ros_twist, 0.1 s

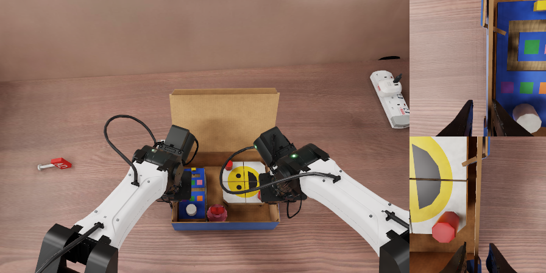R 286 -122 90, 13 -2 -99, -2 -100 1, 14. L 305 137 91, 15 4 -99, -5 -100 -4, 15. Camera 10 55 898, 49 -1 -87, -4 -100 -1

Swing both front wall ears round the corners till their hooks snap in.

right_twist: {linear: {x: -0.003, y: -0.002, z: 0.000}, angular: {x: 0.00, y: 0.00, z: 0.00}}
right_gripper: {position: 0.014}
left_twist: {linear: {x: 0.001, y: 0.002, z: 0.006}, angular: {x: -0.03, y: -0.05, z: -0.02}}
left_gripper: {position: 0.014}
